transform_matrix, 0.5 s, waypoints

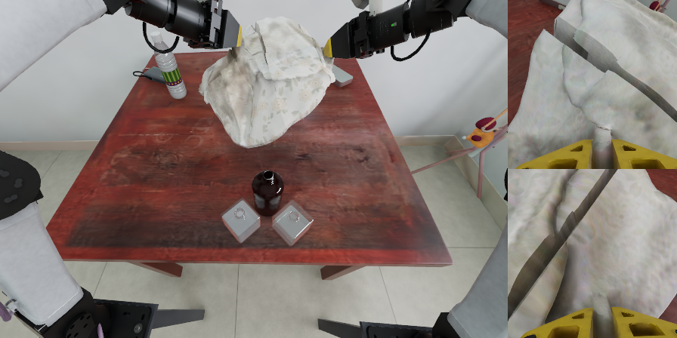R 514 -142 285, 43 73 -53, 70 -64 -32, 9. L 492 60 317, 51 -66 -54, -62 -72 30, 9. Camera 49 -17 502, 57 7 -82, 7 -100 -4
right matrix: 0.572 0.697 0.432 0.514 0.231 -0.642 0.731 -0.142 0.787 -0.318 -0.529 0.285; gripper: 0.009
left matrix: 0.592 -0.622 0.513 0.492 -0.186 -0.724 -0.664 0.060 0.784 0.297 -0.544 0.317; gripper: 0.009

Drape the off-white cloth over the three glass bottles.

right matrix: 0.570 0.699 0.432 0.514 0.234 -0.642 0.731 -0.142 0.788 -0.316 -0.529 0.285; gripper: 0.000
left matrix: 0.586 -0.623 0.518 0.493 -0.182 -0.724 -0.666 0.059 0.790 0.296 -0.537 0.318; gripper: 0.000
